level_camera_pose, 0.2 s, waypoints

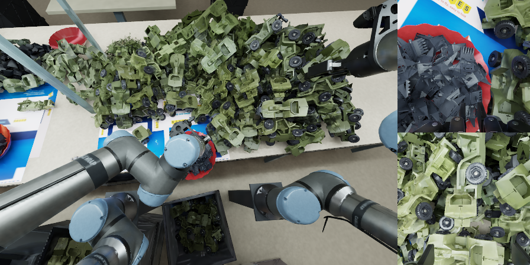R 389 344 334, -1 89 46, 100 -2 6, 88. L 15 600 179, 16 93 32, 78 -32 53, 17. Camera 759, 2 93 37, 100 -2 0
R597586333499589546600498506088 L504650295516593532578468553017

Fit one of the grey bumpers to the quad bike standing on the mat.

L512657293516593533574466558017
